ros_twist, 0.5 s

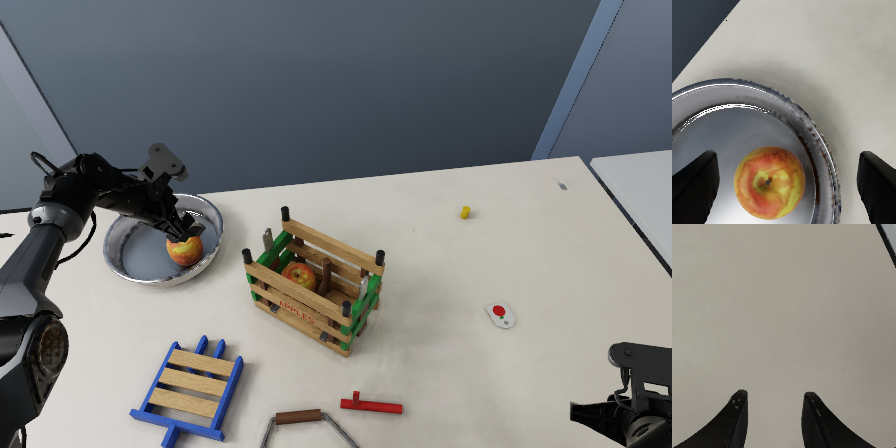R 145 -409 139, 39 -46 -79, -41 -86 30, 28. L 558 230 147, 43 -37 -82, -77 -63 -12, 79. Camera 0 7 746, 65 -7 -76, -10 -99 0

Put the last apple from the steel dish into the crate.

right_twist: {linear: {x: 0.000, y: 0.000, z: 0.000}, angular: {x: 0.00, y: 0.00, z: 0.00}}
right_gripper: {position: 0.028}
left_twist: {linear: {x: 0.002, y: 0.064, z: -0.076}, angular: {x: -0.15, y: 0.03, z: -0.05}}
left_gripper: {position: 0.080}
